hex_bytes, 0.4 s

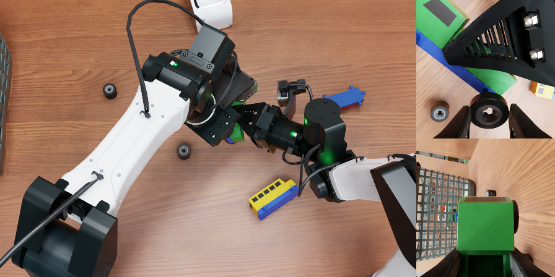R 64 808 330, -85 26 46, 31 95 2, 32. L 36 764 288, 34 94 6, 70 -21 -68, 27. Camera 916, 2 94 33, 100 -2 0

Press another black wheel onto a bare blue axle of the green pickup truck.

800800800800800800FFF8167F383D8307E97D5C16
